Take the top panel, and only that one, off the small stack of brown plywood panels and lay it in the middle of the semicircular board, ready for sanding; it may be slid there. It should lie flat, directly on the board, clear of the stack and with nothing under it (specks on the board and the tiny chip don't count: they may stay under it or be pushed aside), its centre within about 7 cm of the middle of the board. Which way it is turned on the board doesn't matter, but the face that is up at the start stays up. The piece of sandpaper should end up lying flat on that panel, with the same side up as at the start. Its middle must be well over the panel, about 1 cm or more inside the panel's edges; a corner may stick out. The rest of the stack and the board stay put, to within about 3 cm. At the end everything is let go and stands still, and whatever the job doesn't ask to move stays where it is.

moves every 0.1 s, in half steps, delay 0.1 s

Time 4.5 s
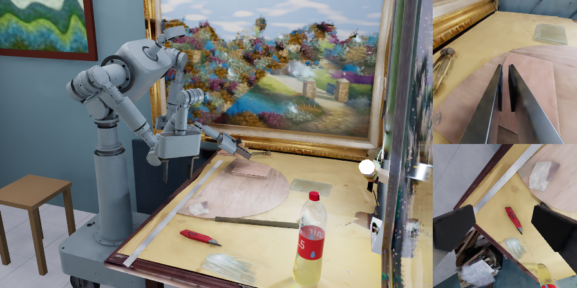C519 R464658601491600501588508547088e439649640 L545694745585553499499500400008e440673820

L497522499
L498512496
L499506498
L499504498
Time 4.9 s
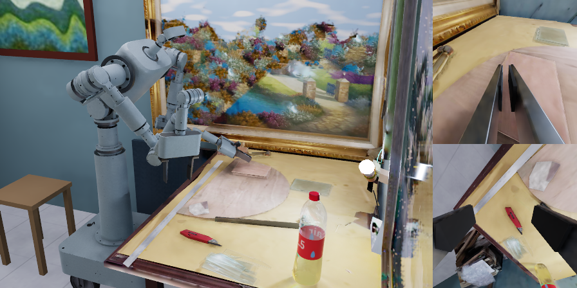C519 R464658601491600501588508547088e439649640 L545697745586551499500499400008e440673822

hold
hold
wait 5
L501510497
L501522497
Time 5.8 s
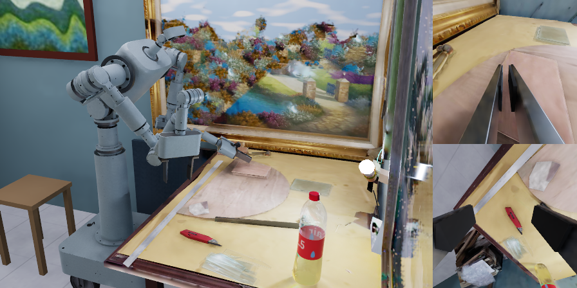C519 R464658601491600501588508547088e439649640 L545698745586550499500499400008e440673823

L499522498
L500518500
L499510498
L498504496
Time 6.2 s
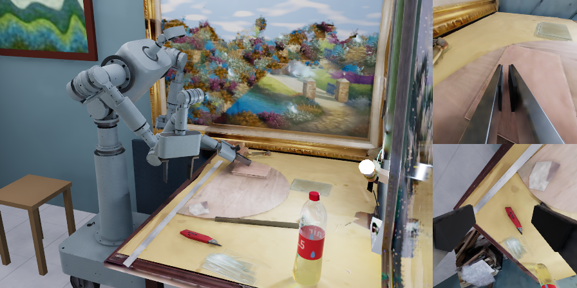C519 R464658601491600501588508547088e439649640 L545702744586550499499499400008e440673823

L496504488
L496502480
L492502468
L489500458
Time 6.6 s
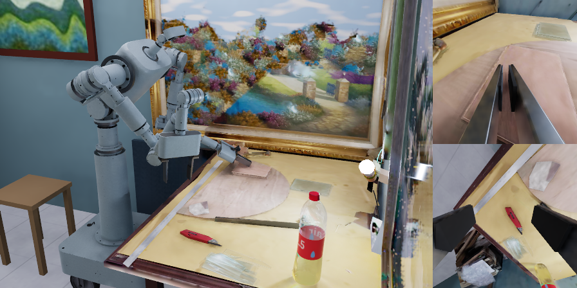C519 R464658601491600501588508547088e439649640 L545702742587550500500500400008e441673820

L488500452
L487500450
L491494462
L496488475
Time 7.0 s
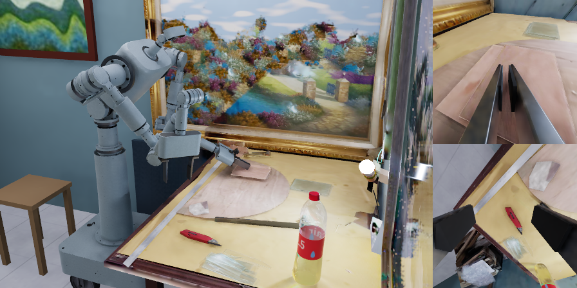C519 R464658601491600501588508547088e439649640 L542702732587550500500500400008e441673813

L498494488
Le511500499
Le511500503
hold
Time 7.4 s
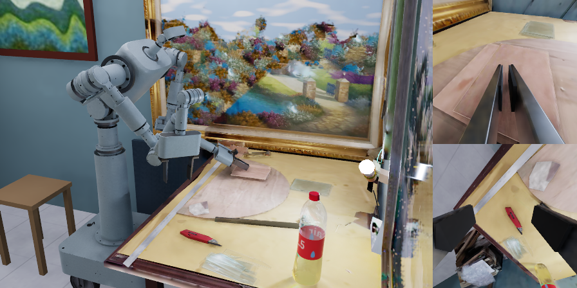C519 R464658601491600501588508547088e439649640 L541702730586551499499499400008e441672810

hold
hold
L498504496
L498508492
L496506484
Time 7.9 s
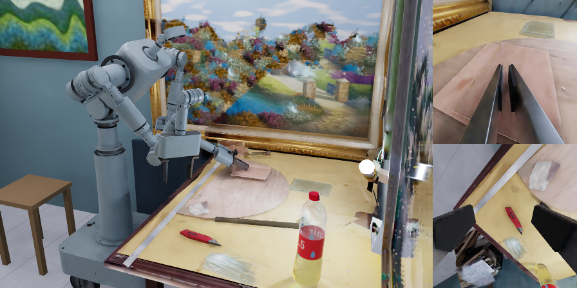C519 R464658601491600501588508547088e439649640 L541702729586550499500500400008e442672810

L493502479
L489500467
L487500459
L485502451
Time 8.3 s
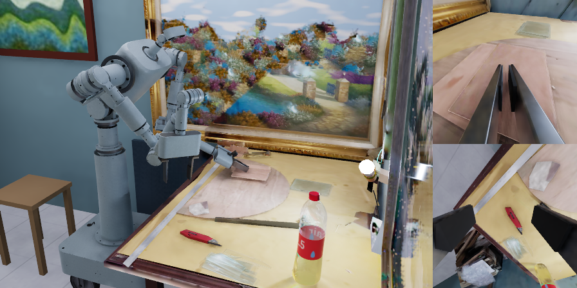C519 R464658601491600501588508547088e439649640 L540702724587550500500500400008e443672805

L483504443e517490455
L484506441e520488453
L484506441
L482506441
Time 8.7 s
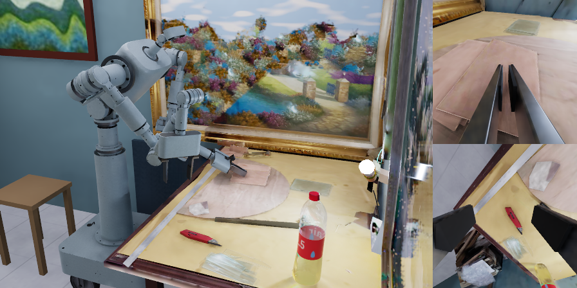C519 R464658601491600501588508547088e439649640 L537704712587550499499500400008e445669796

L482504441
L484506441
L484508441e517478448
L487504455e518482461
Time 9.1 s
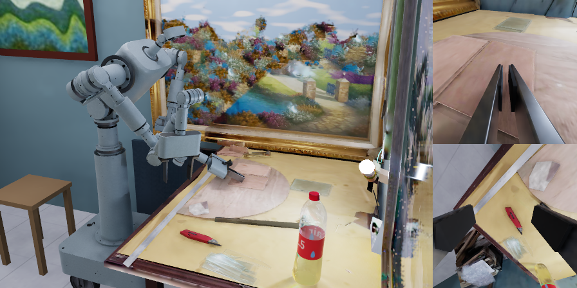C519 R464658601491600501588508547088e439649640 L532705700586550500500500400008e445666785

L493498470
L497500486
hold
hold
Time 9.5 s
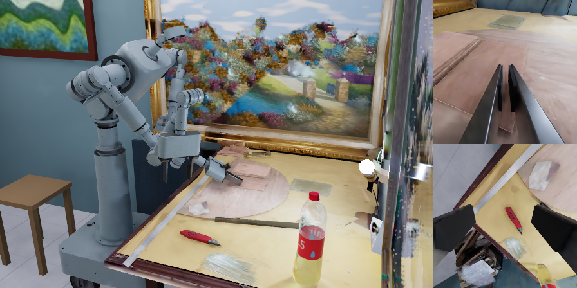C519 R464658601491600501588508547088e439649640 L530706694586551499499500400008e448664781

hold
L510490510500506500500
L519480522500514500500
L519494524500512500500
L515510519502508499500
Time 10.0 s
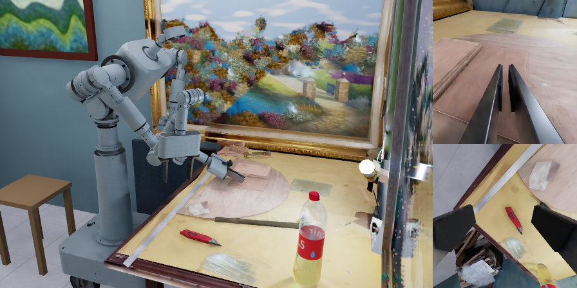C519 R464658601491600501588508547088e439649640 L534703696586550494494499400008e449666786

L507512510
L502512504
L499506498
L498502496
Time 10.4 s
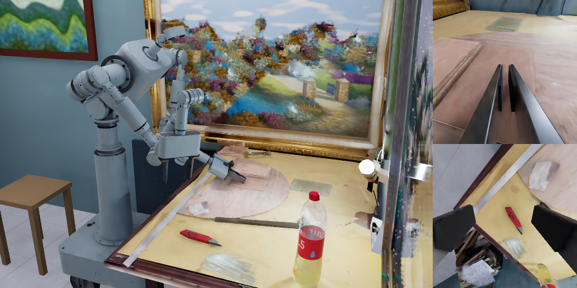C519 R464658601491600501588508547088e439649640 L535706698586550492491500400008e450667790

L496502488
L492500481
L486500469
L483500459
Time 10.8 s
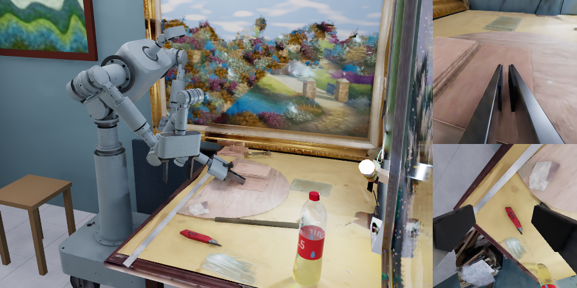C519 R464658601491600501588508547088e439649640 L534706695586550492491500400008e450666787

L481500451
L476498447
L482498462
L492496472
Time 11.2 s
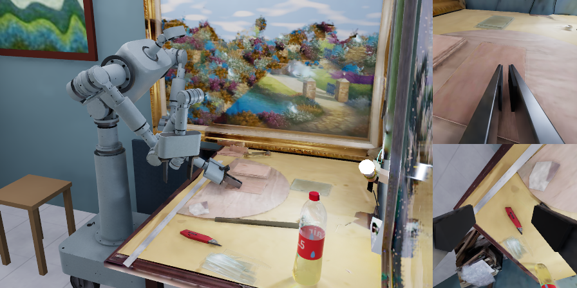C519 R464658601491600501588508547088e439649640 L529706685586550492491500400008e452662778

L497486486
L501476493
L502464504
L504454512
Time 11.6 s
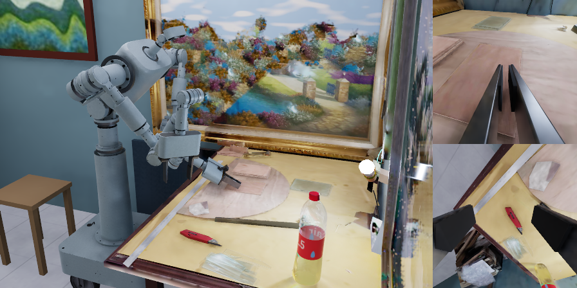C519 R464658601491600501588508547088e439649640 L528703683586550492491500400008e456661776

L504474507
L501494502e484502500
Le483502498
hold
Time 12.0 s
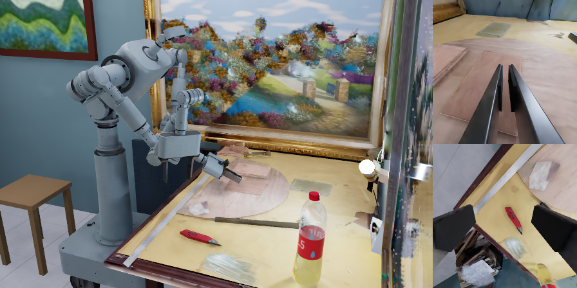C519 R464658601491600501588508547088e439649640 L529698684586550492491500400008e455662777

hold
hold
R508510514500504500500 L505488513
R516520525499508498500 L510476527
R528538548500512496500 L519470553
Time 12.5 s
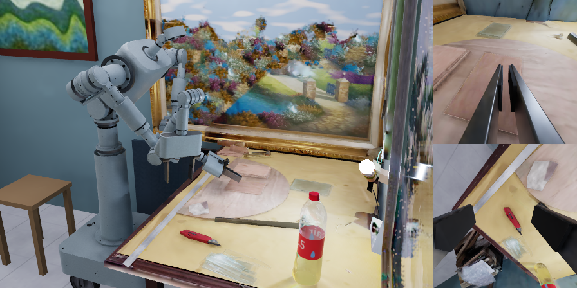C519 R465659603492600501589507545088e438650643 L529696685586550491490500400008e454663780

R538554566500516496500 L528470578e484528563
R540562574501516497500e458526557 L534476593e481530574
R539566577502518495500e445538525 L533484600
R536572571500518496500 L536486601
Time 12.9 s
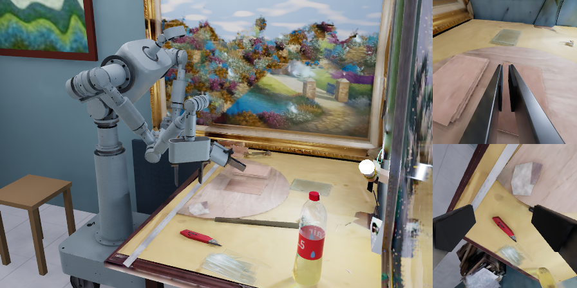C519 R474670617496600501595504532088e432653656 L536690703586550492490500400008e452668793

R537574569498516496500 L536488601
R532580564500516496500e443530512 L536492601e484516581
R528586557500518496500e444528510 L536494601e476512579
R519582540499514498500 L529498593
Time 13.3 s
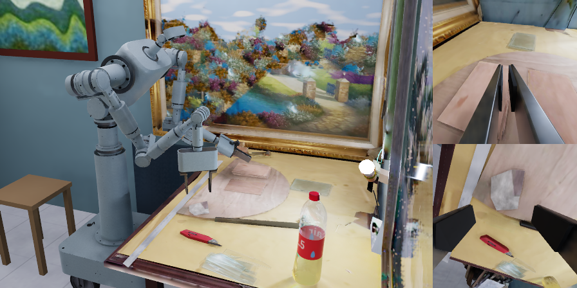C519 R483687631501600501598499518088e420660660 L544687724586550491490500400008e452672811

R509578525500508500500 L527498581
R500556513e464520476 L519500556
R496534505e474520455 L511500533e478502519
R497516495 L506500515e478502501
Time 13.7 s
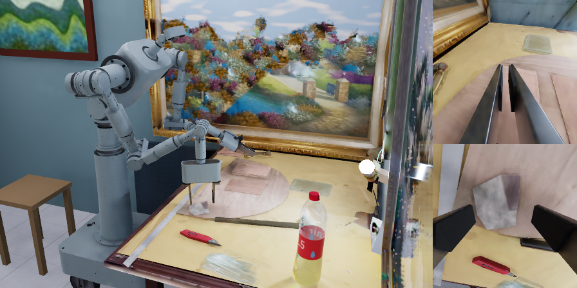C519 R485701636501600501599499512088e412664660 L549687739586550492491500400008e452673823

R499504498 L500502504
hold
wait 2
R494506501
R488512504502502499500
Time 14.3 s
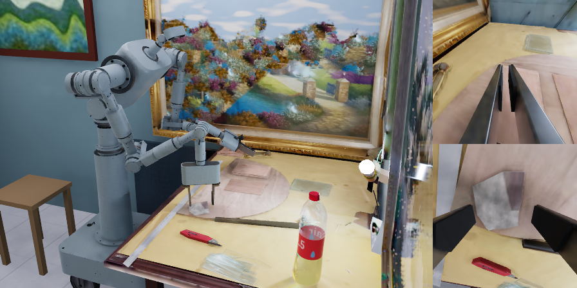C519 R485702635501600500599499512088e410665657 L549687740586550492491500400008e449673823

R487514505e474514469
R488514507500504500500e474516455
R491518500
R497522499
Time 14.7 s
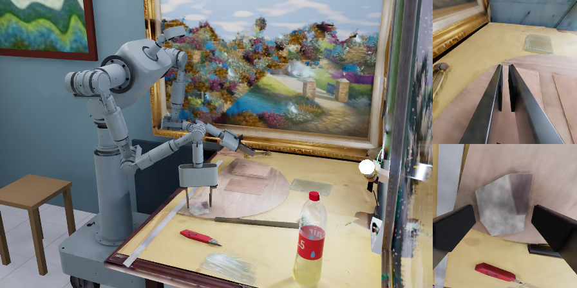C519 R483705636502600501600498510088e406667652 L549687740586550492491500400008e449673823

R497518499e485508460
R497512499e486508449
R499506494
hold
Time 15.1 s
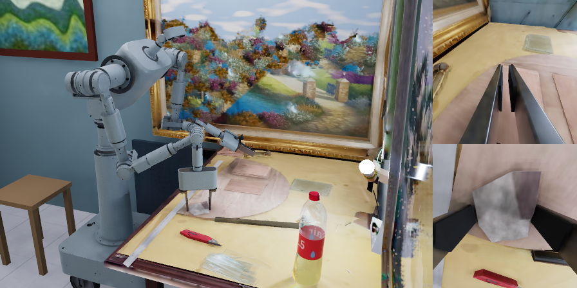C519 R482709636501600501600499510088e403669646 L549687740586550492491500400008e449673823

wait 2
R501502502
R500504500
R500502500500500500495e496502480
R500500500500500500495e498502479
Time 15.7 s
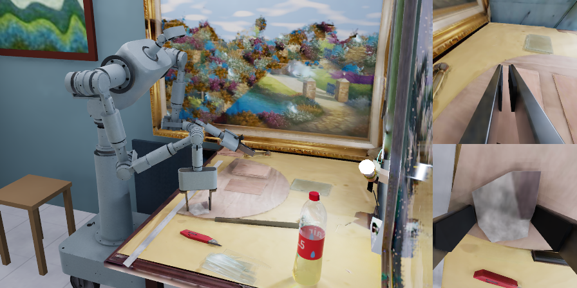C519 R482709636501600501600499509086e403669645 L549687740586550492491500400008e449673823

R499500498500498500495
R501500502500498500495
R503500501500498500495
R502500499500500500495
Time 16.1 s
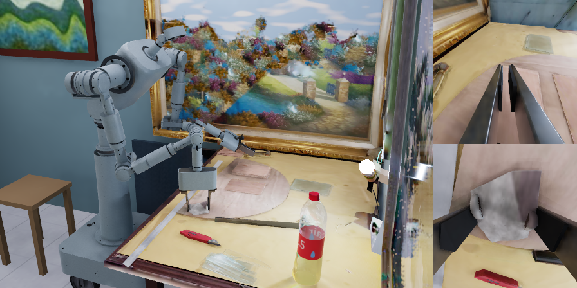C519 R482709636501600501600499509081e403669643 L549687740586550492491500400008e449673823

R500500500499500498495
R501492502499498498509
R500482500
R502476499
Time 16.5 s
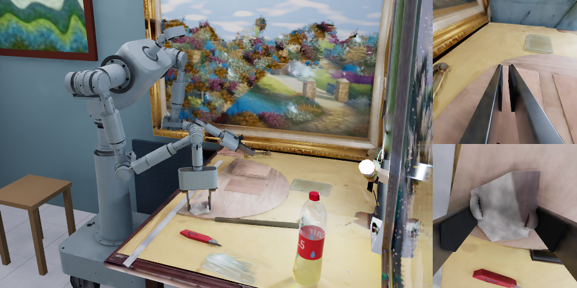C519 R482708637502600501599498510081e403669643 L549687740586550492491500400008e449673823

R503474501e513496473
R501472502e513496468
R500480496
R502480499
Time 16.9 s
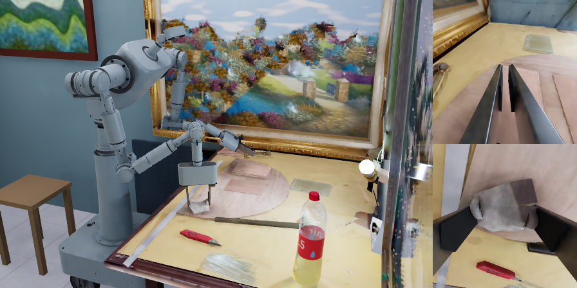C519 R482703637502600501599498510081e406668639 L549687740586550492491500400008e449673823

R502476499
R502474499e515494481
R500486500e507496480
hold
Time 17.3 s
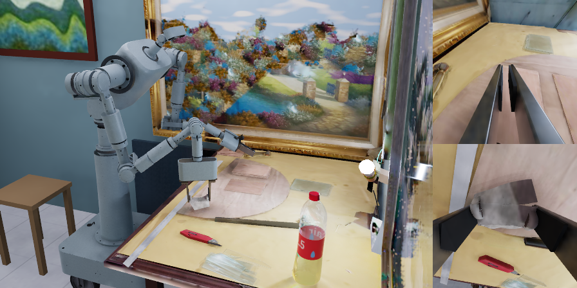C519 R482698637502600501599498511081e408667638 L549687740586550492491500400008e449673823

hold
hold
R513498511
R524498523
R542494545
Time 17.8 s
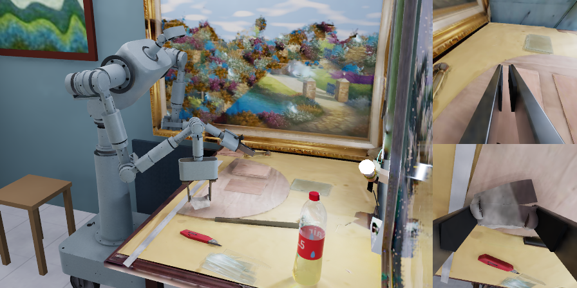C519 R483698638501600500599499511081e410667637 L549687740586550492491500400008e449673823

R557492560
R565494567e559474509
R567494571e561470504
R568492568
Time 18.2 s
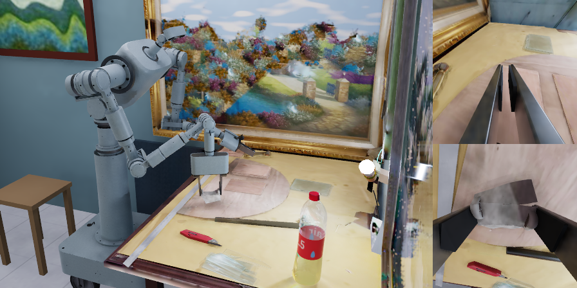C519 R496697651501600500599499510081e420662642 L549687740586550492491500400008e449673823

R570492571
R568494572e564460513
R567494571e565454504
R570494567
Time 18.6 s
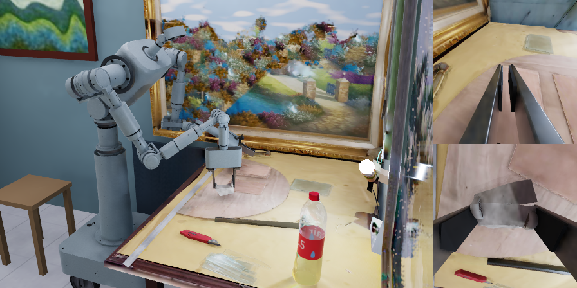C519 R511696666501600500599499510081e433654646 L549687740586550492491500400008e449673823

R569494570
R568496572e565440520
R567500571e566432512
R561504558
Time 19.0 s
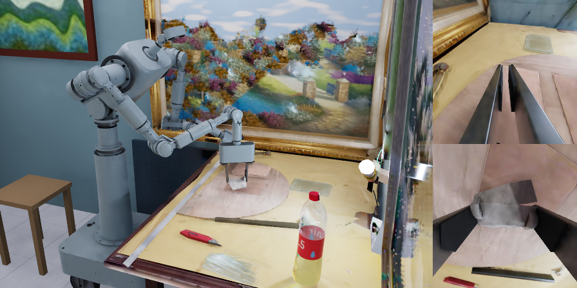C519 R526696682501600500599499510081e447643650 L549687740586550492491500400008e449673823

R551510552
R531514529e541450483
R514516504e521476480
R504522498
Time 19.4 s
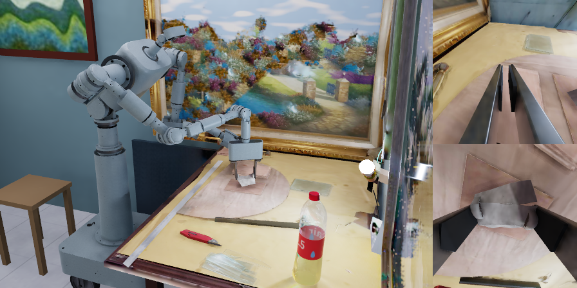C519 R535699693502600501599498511081e457631651 L549687740586550492491500400008e449673823

R501526497
R499526498
R500522500e505494484
R498518501e508492482
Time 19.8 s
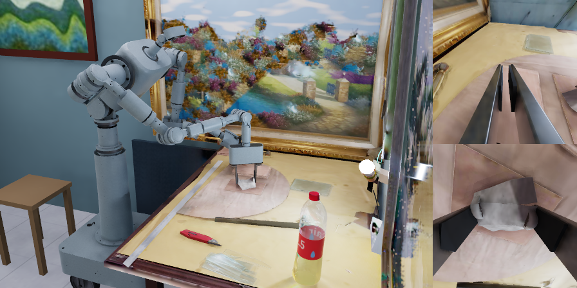C519 R535704693502600501599498511081e457630650 L549687740586550492491500400008e449673823

R502514495
R502508499
hold
hold
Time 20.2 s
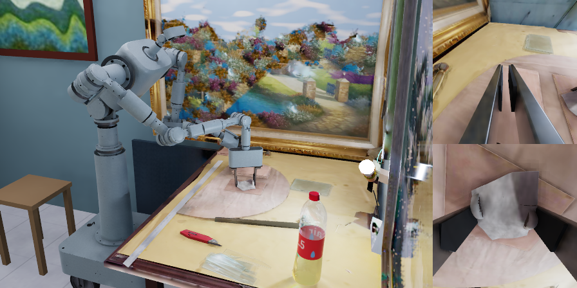C519 R535707692501600500599499511081e458630648 L549687740586550492491500400008e449673823

hold
R500500500500500500514
R500500500501500502508
hold
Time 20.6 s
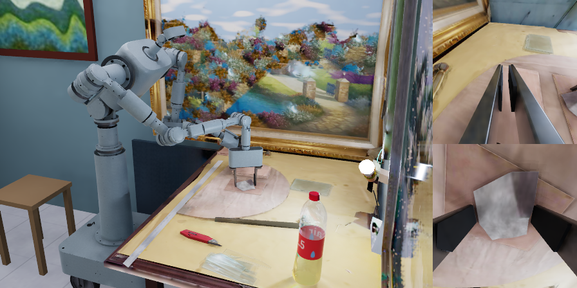C519 R535707692501600500599499511087e458630648 L549687740586550492491500400008e449673823

hold
hold
hold
R499488498
R500476500
